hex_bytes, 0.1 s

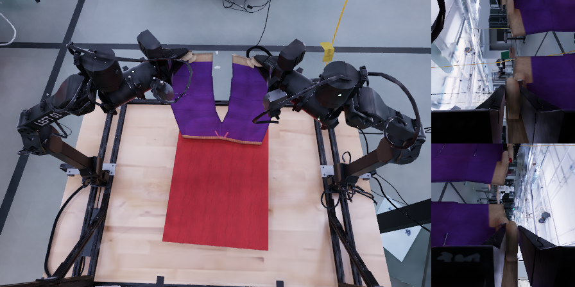R 91 460 401, -69 6 72, -3 -100 6, 12. L -79 462 422, 79 7 61, -4 100 -6, 12. Camera 1020, -1 92 40, 100 1 0

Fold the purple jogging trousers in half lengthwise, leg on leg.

81F7EA7E380380580CFFF8208167E47EF8007FFFFF
